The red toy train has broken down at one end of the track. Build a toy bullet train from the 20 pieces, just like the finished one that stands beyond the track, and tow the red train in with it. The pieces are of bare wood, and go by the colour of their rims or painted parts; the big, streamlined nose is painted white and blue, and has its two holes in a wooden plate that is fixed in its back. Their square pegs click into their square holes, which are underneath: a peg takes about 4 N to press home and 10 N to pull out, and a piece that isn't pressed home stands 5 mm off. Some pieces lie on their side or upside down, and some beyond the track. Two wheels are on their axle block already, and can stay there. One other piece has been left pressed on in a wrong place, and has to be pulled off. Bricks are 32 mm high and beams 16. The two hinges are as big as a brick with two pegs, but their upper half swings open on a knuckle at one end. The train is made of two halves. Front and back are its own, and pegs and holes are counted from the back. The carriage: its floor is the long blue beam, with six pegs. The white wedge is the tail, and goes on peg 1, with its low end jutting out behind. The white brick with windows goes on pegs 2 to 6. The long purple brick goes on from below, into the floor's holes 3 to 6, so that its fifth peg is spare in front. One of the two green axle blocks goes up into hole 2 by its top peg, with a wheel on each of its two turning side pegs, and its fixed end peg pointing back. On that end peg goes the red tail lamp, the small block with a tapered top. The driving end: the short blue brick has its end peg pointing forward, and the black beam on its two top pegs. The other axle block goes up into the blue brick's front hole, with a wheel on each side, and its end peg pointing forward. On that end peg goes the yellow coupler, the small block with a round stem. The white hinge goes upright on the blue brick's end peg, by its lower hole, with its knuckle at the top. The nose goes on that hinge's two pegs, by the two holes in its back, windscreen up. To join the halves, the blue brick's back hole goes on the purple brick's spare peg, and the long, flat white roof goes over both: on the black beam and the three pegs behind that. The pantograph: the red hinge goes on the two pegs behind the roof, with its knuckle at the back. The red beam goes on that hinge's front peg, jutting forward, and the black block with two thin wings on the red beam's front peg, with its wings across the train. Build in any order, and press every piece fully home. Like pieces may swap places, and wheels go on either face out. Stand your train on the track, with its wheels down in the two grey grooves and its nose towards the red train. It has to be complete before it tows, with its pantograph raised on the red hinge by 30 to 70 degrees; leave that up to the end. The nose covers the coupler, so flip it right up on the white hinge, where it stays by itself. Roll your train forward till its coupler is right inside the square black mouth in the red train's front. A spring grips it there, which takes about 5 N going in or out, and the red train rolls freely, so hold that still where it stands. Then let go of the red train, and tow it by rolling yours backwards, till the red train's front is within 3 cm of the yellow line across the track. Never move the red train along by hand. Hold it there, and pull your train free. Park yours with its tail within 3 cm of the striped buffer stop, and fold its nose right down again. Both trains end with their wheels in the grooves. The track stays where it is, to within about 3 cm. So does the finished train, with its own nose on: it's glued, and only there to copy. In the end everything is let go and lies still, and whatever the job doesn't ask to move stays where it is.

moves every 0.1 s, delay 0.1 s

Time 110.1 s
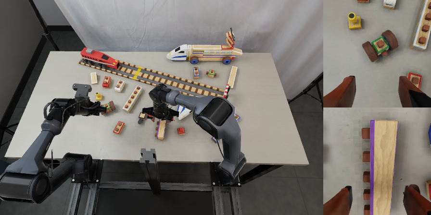C559 R493710356501600499599499487063 L420684361506588548599500487050

L499497500
L499498500
hold
hold
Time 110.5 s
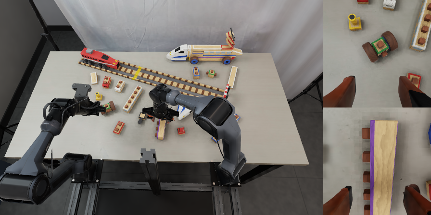C559 R493710356501600499599499487063 L420683361506587548599500487050

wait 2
R500508500
R500515500
R500519500
R501519499
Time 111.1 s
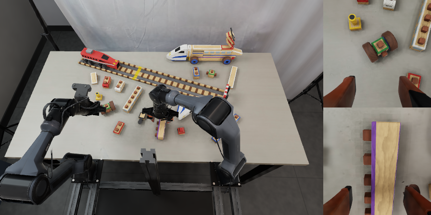C559 R492712357500600499599500486063 L420683361506587548599500487050

R502516498
R502512498
R502511498
R501511498
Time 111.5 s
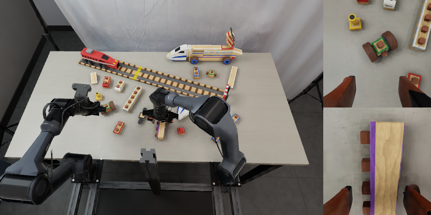C559 R492716357500600499599500486063 L420683361506587548599501487050

R501511498
R502510498
R502508498
R502506498
